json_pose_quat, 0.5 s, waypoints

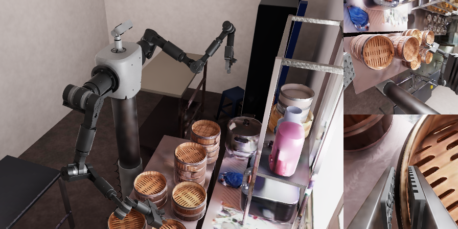R 477 -513 123, 48 37 -79, 62 -79 0, 11. L 591 404 637, 12 -66 -74, -5 -75 66, 80. Camera 877 -1473 1540, -29 77 -56, 94 35 0
{"right": {"position": [0.477, -0.513, 0.123], "rotation": [0.104, -0.895, -0.310, -0.304], "gripper": 0.011}, "left": {"position": [0.591, 0.404, 0.637], "rotation": [0.357, 0.932, -0.003, 0.067], "gripper": 0.080}}

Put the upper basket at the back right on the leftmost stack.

{"right": {"position": [0.478, -0.511, 0.141], "rotation": [0.104, -0.894, -0.311, -0.305], "gripper": 0.000}, "left": {"position": [0.591, 0.402, 0.638], "rotation": [0.355, 0.932, -0.006, 0.069]}}
